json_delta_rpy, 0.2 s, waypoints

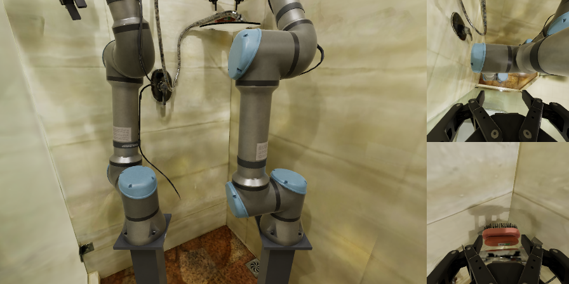R 493 -55 1370, 80 -5 -59, -6 -100 0, 88. L 41 357 1245, 6 -28 -96, -74 -66 15, 88. Camera -564 5 1112, 94 -1 -35, 0 -100 1

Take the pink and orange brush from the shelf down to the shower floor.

{"right": {"position": {"x": 4.0, "y": 0.0, "z": -6.0}, "rotation": {"roll": -0.2, "pitch": 0.6, "yaw": 0.0}}, "left": {"position": {"x": -0.7, "y": -0.4, "z": 0.8}, "rotation": {"roll": -0.2, "pitch": 0.1, "yaw": -0.2}}}
